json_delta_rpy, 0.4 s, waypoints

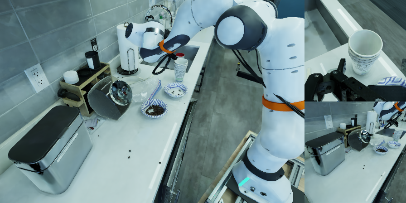R 642 -213 210, -12 -80 -59, -99 14 1, 88. Camera 52 538 650, 54 -54 -64, -71 -71 0

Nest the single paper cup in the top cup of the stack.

{"done": true}
